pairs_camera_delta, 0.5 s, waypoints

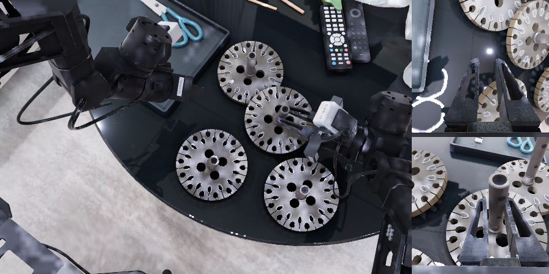R 147 -41 756, -83 -38 41, 46 -88 11, 17. L -25 -88 755, 61 -1 79, 77 22 -59, 17. Camera 777, 0 -35 -93

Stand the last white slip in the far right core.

R: position x=+0 y=+0 z=+0 rotation rx=+0.0 ry=+0.1 rz=+0.0 grip=-11 | L: position x=-77 y=-37 z=+25 rotation rx=-18.8 ry=+0.0 rz=-28.8 grip=+1
